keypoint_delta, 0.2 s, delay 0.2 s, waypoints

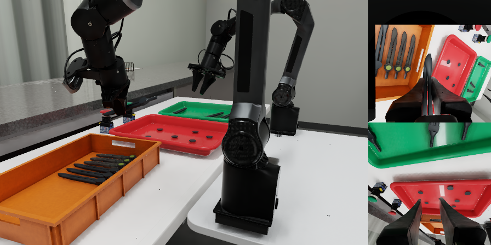R 52 162 1031, -38 88 -29, 81 16 -57, 27. L -150 150 677, 3 88 48, 3 -48 87, 12. Camera 293, 0 27 96, 100 0 0

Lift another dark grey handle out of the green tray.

R501509526531522544535519534 L480517463454521455449502474
